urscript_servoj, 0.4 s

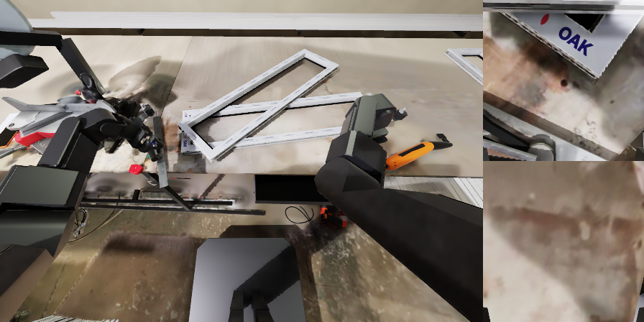R joints -41 1 -33 -55 23 -53 73, 599 -438 128, 5 -33 -94, -99 -17 0, 79. L joints 27 -37 -10 63 36 -55 -61, 594 358 135, 32 -33 -89, -72 -69 0, 79. Torso joints 20. Base. Camera 217 27 626, 50 0 -87, 0 -100 0
servoj([-0.7144, 0.0193, -0.5750, -0.9619, 0.3933, -0.9286, 1.2757]) # right
rq_move(53) # right
servoj([0.4679, -0.6407, -0.1784, 1.0925, 0.6217, -0.9551, -1.0590]) # left
rq_move(53) # left
set_torso([0.020])
set_base([0.000, 0.000, 0.0000])

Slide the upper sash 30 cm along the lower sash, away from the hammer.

rq_move(49) # right
rq_move(51) # left
set_base([0.020, -0.007, -0.0018])
